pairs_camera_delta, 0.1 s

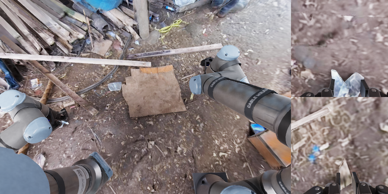R 342 -56 836, -1 41 91, 100 4 -1, 22. L -448 140 726, 0 42 91, -78 56 -26, 41. Camera 748, 0 -42 -91

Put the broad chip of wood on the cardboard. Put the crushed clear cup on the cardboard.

R: position x=-2 y=-9 z=-21 rotation rx=-0.1 ry=+0.0 rz=+0.0 grip=-21 | L: position x=+1 y=-9 z=-20 grip=-41
